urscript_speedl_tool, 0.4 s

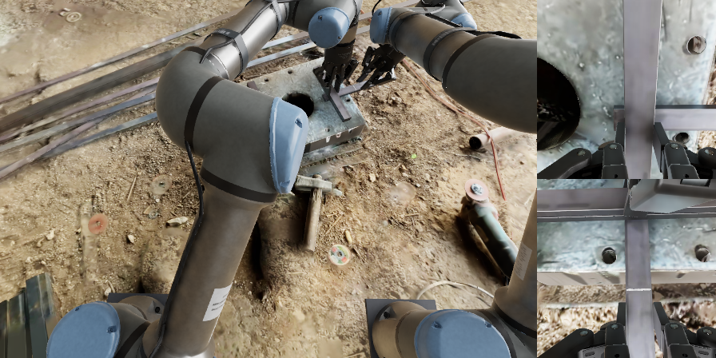R 302 743 651, -46 87 -18, -36 0 93, 25. L 198 725 610, 6 98 -16, 93 1 37, 25. Camera 831, 0 92 40, 100 -1 0

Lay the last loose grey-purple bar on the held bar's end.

speedl(in_tool([0.000, 0.000, 0.000, 0.00, 0.00, 0.00]), a=5) # right
rq_move(255) # right
speedl(in_tool([0.000, 0.000, -0.001, 0.00, 0.00, 0.00]), a=5) # left
rq_move(122) # left
